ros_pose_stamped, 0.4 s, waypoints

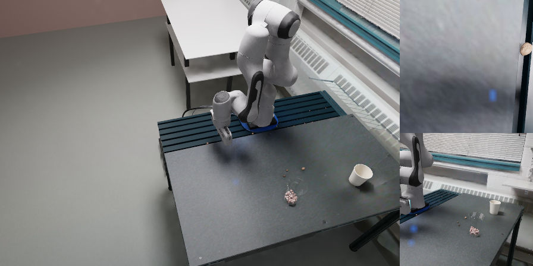R 123 -289 92, -1 6 -100, -100 -7 1, 30. Camera 973 -642 1151, -64 17 -75, 26 96 0
pose: {position: {x: 0.1232, y: -0.2895, z: 0.0921}, orientation: {x: -0.733, y: 0.680, z: 0.024, w: 0.018}}
gripper: {position: 0.0304}

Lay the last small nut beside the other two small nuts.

pose: {position: {x: 0.0868, y: -0.3244, z: 0.0930}, orientation: {x: -0.669, y: 0.743, z: 0.005, w: 0.005}}
